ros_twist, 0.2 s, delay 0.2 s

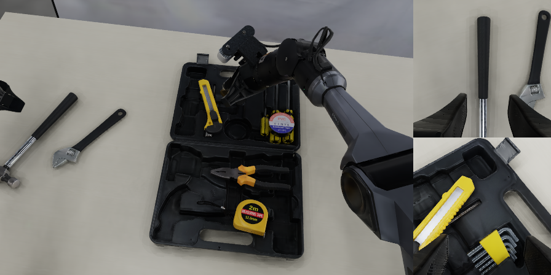R 534 25 72, 37 45 -81, 82 -57 6, 64. L 380 443 121, 28 -29 -91, -36 -92 18, 37. Camera -7 -2 715, 52 9 -85, 17 -99 0

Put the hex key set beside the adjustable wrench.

right_twist: {linear: {x: 0.002, y: 0.000, z: -0.030}, angular: {x: 0.00, y: 0.00, z: 0.00}}
right_gripper: {position: 0.065}
left_twist: {linear: {x: 0.000, y: 0.000, z: 0.000}, angular: {x: 0.00, y: 0.00, z: 0.00}}
left_gripper: {position: 0.038}
